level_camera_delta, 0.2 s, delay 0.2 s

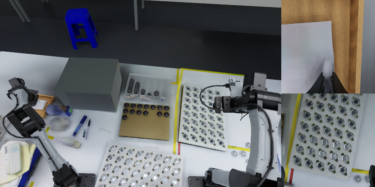R 364 638 372, -1 89 45, 100 1 -1, 98. L -719 905 590, -23 89 38, 15 -35 92, 8. Camera 943, -2 82 57, 100 2 0

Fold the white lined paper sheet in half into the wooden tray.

R500500500 L502504496498499499492
